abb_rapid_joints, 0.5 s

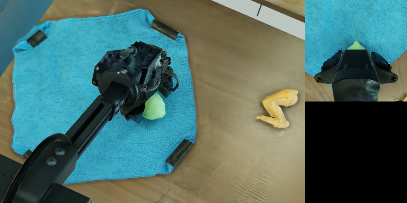R joints 4 13 17 0 59 -71, 320 16 25, 0 -1 -100, 96 -27 0, 55. Camera 103 -116 710, 30 17 -94, 49 -87 0
MoveAbsJ [3.6,12.8,17.1,-0.1,58.6,-71.0], vmax, fine, tool0;
g_MoveTo 55.0;

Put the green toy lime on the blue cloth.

MoveAbsJ [3.5,4.4,13.6,0.1,70.1,-71.2], vmax, fine, tool0;
g_MoveTo 56.0;
